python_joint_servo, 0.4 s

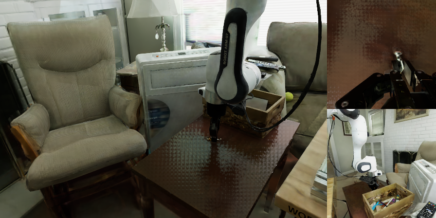R joints 6 50 0 -133 0 184 -18, 438 48 16, -1 0 -100, -42 91 0, 12. Camera 38 683 541, 65 -60 -46, -70 -72 -6
arm.servo_j([0.109, 0.870, -0.005, -2.320, 0.002, 3.206, -0.320])
arm.gripper.move(0.012)

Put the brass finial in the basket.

arm.servo_j([0.108, 0.727, -0.007, -2.406, 0.024, 3.150, -0.288])
arm.gripper.move(0.000)
